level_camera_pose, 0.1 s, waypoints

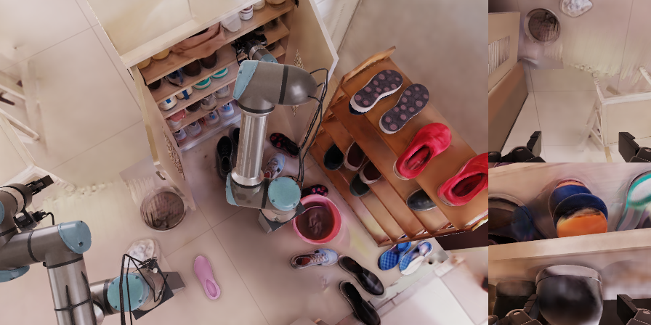R 0 1296 984, -31 50 81, -93 -1 -36, 87. L -620 993 233, -24 88 40, -86 0 -51, 87. Camera 1979, 0 95 30, 100 0 0
R500824496469550581407499464087 L345748308476588540414500449087

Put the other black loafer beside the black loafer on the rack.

R501825499469550581407499464088
